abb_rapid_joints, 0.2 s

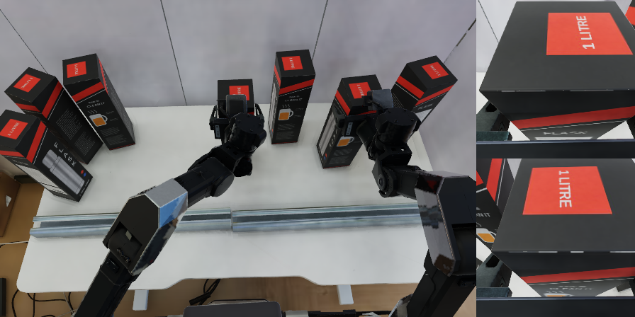R joints 2 115 -56 -42 5 -1, 515 -306 255, 96 10 -26, 11 -99 1, 97. L joints -44 141 -111 -10 42 -15, 517 -13 254, 97 1 -25, 1 -100 1, 97. Camera 21 -11 891, 49 0 -87, -3 -100 -1
T_ROB_R: MoveAbsJ [1.6,115.0,-56.2,-42.0,5.1,-1.2], vmax, fine, tool0;
T_ROB_R: g_MoveTo 96.8;
T_ROB_L: MoveAbsJ [-43.8,141.1,-111.1,-9.7,42.0,-14.9], vmax, fine, tool0;
T_ROB_L: g_MoveTo 96.8;

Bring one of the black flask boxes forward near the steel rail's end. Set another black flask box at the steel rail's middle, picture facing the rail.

T_ROB_R: MoveAbsJ [1.6,115.4,-57.0,-41.2,5.0,-1.2], vmax, fine, tool0;
T_ROB_L: MoveAbsJ [-43.3,141.5,-112.2,-8.9,41.5,-14.2], vmax, fine, tool0;
